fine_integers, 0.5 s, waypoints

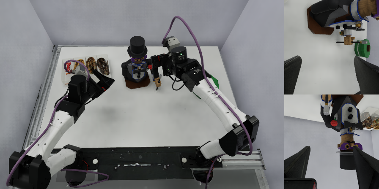R 381 -108 276, 80 32 -51, -37 93 0, 92. L 323 163 207, 85 -36 -40, 8 -65 75, 91. Camera -170 17 962, 50 -3 -87, -2 -100 3
38061,-10763,27645,-4024,20785,2311,9162,32335,16281,20729,20825,6036,11068,9077

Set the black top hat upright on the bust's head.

29114,-24565,20233,-3772,24201,1439,9180,29201,25193,19136,25652,1719,10293,9172
